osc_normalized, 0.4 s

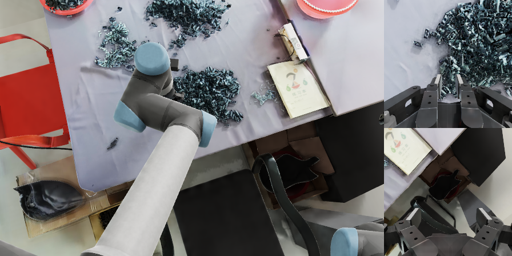R 320 -391 301, -3 -1 -100, -66 -75 2, 85. L 610 111 59, 0 0 -100, -35 -94 0, 22. Camera 316 99 834, 23 -6 -97, -26 -96 0

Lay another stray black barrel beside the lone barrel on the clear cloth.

[0.000, 0.000, 0.000, 0.000, 0.000, 0.000, -1.00, 0.513, -0.097, -0.062, -0.001, 0.002, -0.512, 0.48]
